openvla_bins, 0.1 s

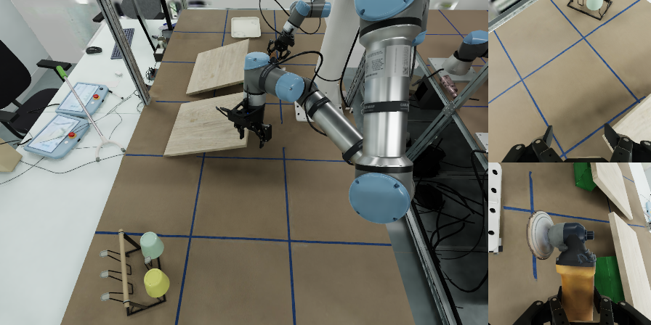R 166 -609 1478, -46 64 61, -88 -38 -27, 54. L 28 -75 949, -3 74 68, -81 -41 42, 87. Camera 1000, -1 -57 -82

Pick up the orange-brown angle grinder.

127 132 125 128 126 129 40 129 126 130 127 126 125 253
